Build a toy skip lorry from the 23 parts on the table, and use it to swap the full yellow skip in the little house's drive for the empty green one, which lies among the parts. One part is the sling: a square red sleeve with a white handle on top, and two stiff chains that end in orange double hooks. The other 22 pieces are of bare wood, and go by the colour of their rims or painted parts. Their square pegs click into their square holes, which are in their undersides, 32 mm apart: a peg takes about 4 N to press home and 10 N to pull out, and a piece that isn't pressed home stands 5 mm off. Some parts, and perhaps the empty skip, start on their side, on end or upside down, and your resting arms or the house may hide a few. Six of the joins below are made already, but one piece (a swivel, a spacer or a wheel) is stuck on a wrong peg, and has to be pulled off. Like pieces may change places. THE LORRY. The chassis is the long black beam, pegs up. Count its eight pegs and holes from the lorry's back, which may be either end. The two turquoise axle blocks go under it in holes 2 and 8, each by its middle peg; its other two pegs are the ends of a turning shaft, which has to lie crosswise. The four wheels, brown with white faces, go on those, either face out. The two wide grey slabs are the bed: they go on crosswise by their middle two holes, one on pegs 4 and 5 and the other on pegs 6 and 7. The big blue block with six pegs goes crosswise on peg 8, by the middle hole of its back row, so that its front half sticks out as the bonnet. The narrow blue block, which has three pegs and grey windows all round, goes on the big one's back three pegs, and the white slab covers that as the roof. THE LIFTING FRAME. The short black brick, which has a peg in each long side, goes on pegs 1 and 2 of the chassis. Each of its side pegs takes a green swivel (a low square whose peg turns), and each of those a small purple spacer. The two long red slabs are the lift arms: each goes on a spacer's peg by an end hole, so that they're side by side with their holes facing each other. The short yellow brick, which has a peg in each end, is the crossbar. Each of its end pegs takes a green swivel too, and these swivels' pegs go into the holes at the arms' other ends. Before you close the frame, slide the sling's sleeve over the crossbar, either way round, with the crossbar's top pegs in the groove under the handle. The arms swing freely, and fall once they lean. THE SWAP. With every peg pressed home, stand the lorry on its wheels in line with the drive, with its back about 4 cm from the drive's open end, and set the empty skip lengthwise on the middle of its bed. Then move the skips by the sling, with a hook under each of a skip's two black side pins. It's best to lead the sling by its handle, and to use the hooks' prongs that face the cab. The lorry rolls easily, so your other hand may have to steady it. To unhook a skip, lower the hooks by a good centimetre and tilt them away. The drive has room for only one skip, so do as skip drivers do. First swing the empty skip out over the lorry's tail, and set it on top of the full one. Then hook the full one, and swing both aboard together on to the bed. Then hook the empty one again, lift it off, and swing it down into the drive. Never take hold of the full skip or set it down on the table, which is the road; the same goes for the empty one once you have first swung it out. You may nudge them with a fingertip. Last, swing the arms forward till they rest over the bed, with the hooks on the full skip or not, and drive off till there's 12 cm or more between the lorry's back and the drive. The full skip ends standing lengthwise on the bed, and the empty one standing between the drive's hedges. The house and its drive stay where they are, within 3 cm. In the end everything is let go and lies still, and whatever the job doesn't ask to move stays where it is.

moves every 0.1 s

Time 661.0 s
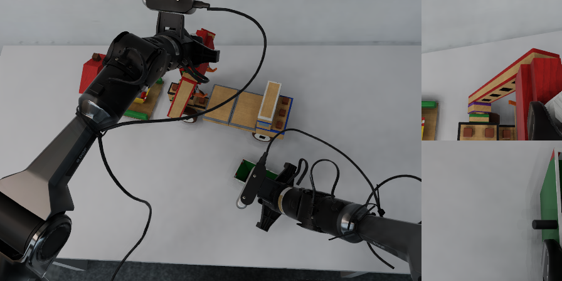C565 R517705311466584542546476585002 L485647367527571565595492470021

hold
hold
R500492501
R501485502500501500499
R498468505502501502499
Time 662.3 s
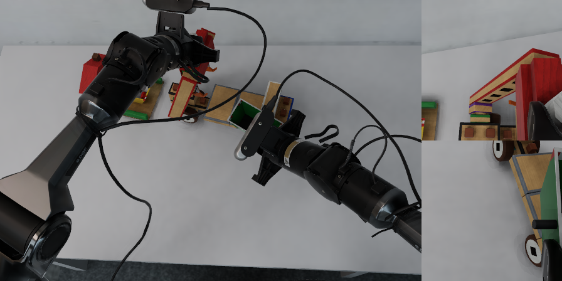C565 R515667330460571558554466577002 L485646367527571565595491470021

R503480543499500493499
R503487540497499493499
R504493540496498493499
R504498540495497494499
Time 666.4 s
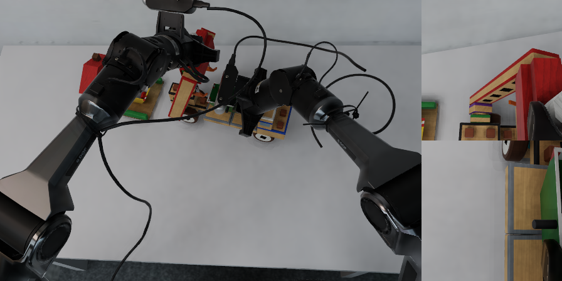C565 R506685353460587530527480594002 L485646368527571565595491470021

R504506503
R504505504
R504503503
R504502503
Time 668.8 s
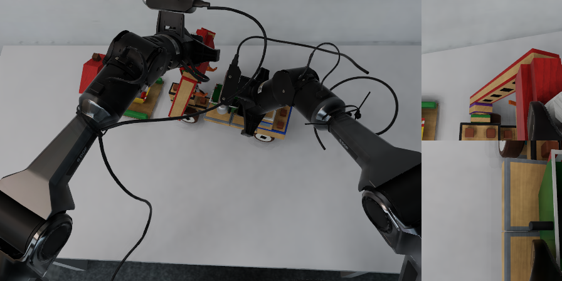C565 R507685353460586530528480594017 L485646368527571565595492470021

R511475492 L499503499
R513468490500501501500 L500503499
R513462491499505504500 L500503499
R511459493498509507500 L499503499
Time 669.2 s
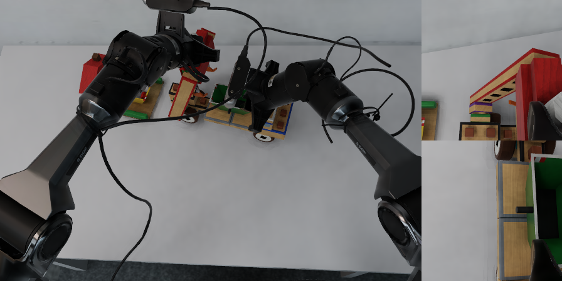C565 R511675351458585532531480593017 L485646368527571565595492470021

R508458493498511509500 L499502499
R507457492495515511500 L499502499
R508456491493517513500 L500502499
R509466492490519514500 L500502500
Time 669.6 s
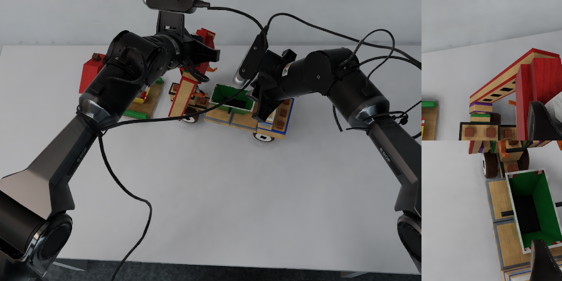C565 R513661350454581536548488587017 L485646368527571565595492470021

R509477493489519513500 L499502500
R507488495487518512540 L500502499
R507495495486518511540
R507499496485518511540
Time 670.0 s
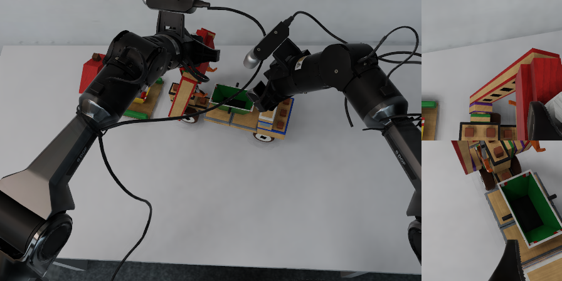C565 R516656349451579537566506575058 L485646368527571565595492470021

R507501496484518511540
R507504496484518510530
R507505495483518510513
R507505495483518510500
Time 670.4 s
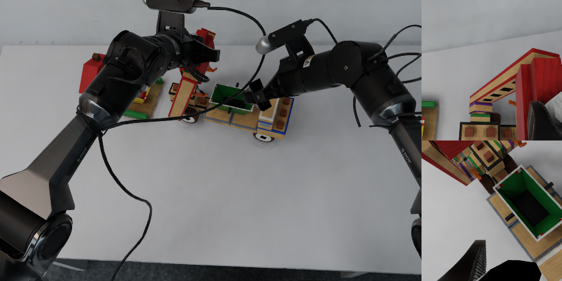C565 R518656349449579535579525556094 L485646367527571565595492470021

R507504495484518510500
R506504495484517510500
R506503495484517510500
R506503495483517510500
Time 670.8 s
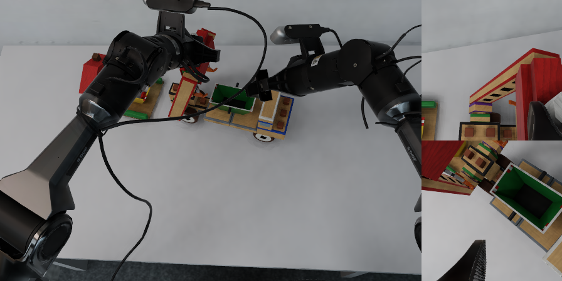C565 R521657349447578533584542534094 L485646367527571565595492470021

R506503495483518510500
R506504495483518510500
R506504495483517510500
R506503495483517510500
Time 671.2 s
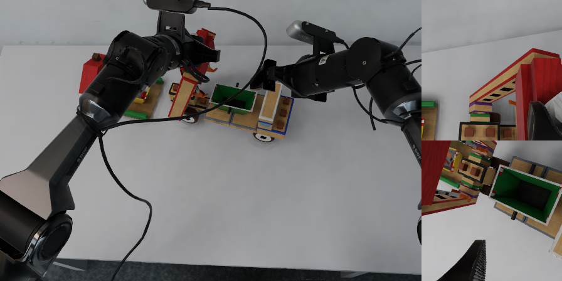C565 R523658349445578531583555508094 L485646367527571565595492470021

R506503495484517510500
R506503494483517509500
R506503495483517509500
R506502495483517510500
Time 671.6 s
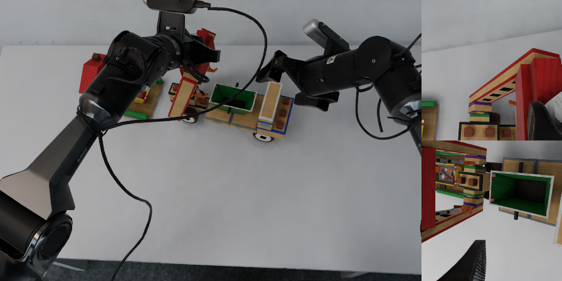C565 R525658349443577530575563481094 L485647367527571565595492470021

R505502495483517510500
R505502494483517510500
R505501494483517510500
R505502494483517510500
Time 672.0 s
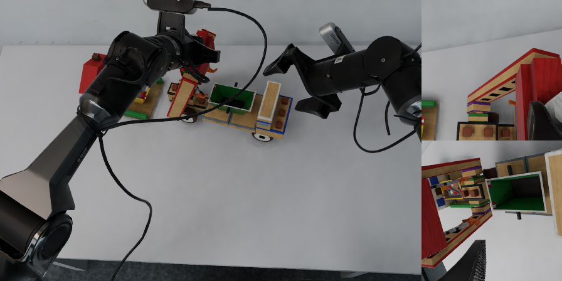C565 R527658349441575529562566456094 L485647367527571565595492470021

R505501495483516510500
R505501495482516510500
R505501495482516510500
R505502494482516510500
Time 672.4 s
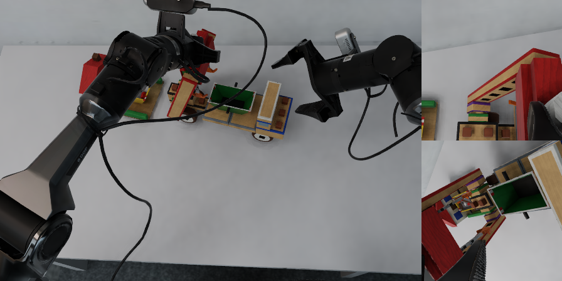C565 R530657349438573529543562435094 L485647367527571565595492470021

R505502494482516510500
R504502494482516510500
R504502495482516510500
R504503495482516510500
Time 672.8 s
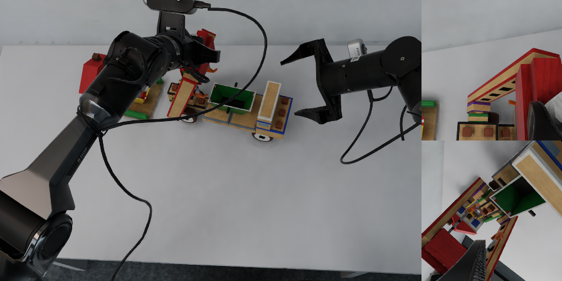C565 R532658349436571529522553418094 L485647367527571565595492470021

R505505495481516510500
R505509496481515510500
R504512497480515509500
R504520498479514508500
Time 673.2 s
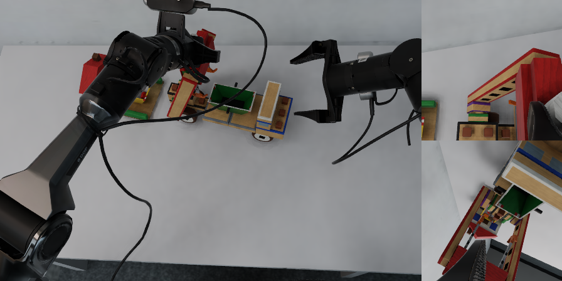C565 R534659350434569529501539408094 L485647367527571565595492470021

R504528499478514508500
R504534499478513507500
R504533499481511506500
R503529500484510504500
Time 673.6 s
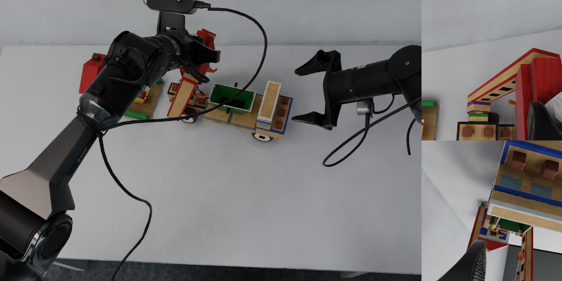C565 R536668350432570524486519403094 L485647367527571565595492470021

R502520500489507503500
R501517499491506502500
R501516499492505502500
R502517499492505502500
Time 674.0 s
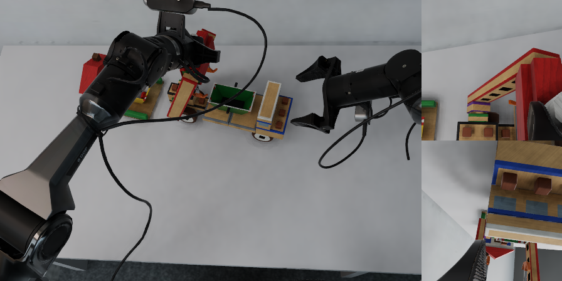C565 R537672350432570522480511403094 L485647367527571565595492470021

R502516499492505502500
R502515499492505502500
R501515499492505502500
R501515499492505502500
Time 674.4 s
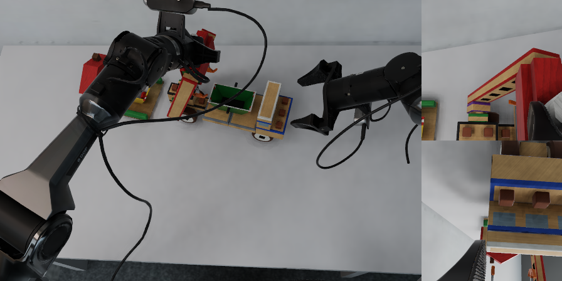C565 R537675350432570520475504403094 L485647367527571565595492470021

R501513499494504501500
R500510499496502501500
R500507498497501501500
R500506498497501501500
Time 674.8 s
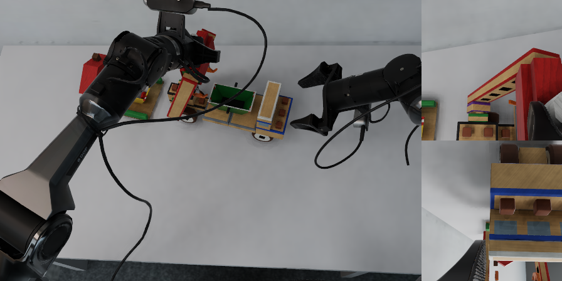C565 R538677351432570520473502404094 L485647367527571565595492470021

R500506498497501500500
R499506498
R499505498
R499504498
R499502499
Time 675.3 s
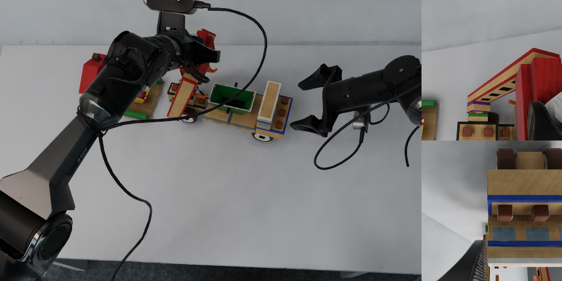C565 R538678350432570519472500404094 L485647367527571565595492470021

hold
hold
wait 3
R495504501
R489509502
